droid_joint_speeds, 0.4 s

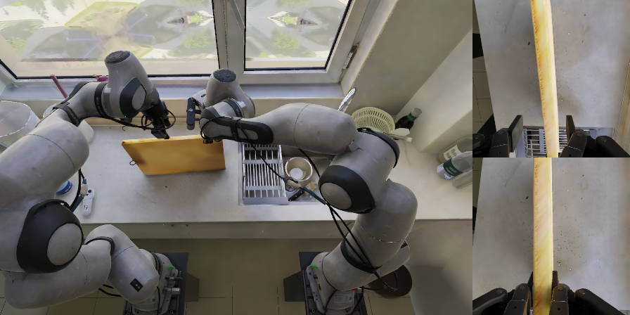R joints 21 20 24 -101 5 129 -52, 478 141 499, -1 27 -96, 100 4 0, 21. L joints -41 -19 34 -129 2 114 -100, 468 281 573, 0 -14 -99, 100 -1 0, 55. Camera -99 19 1387, 48 0 -88, -1 -100 0

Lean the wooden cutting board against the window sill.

[-0.01, -0.01, 0.00, 0.00, 0.01, 0.00, -0.01, 1.00, 0.01, 0.07, 0.03, -0.18, -0.03, 0.27, -0.10, 0.37]
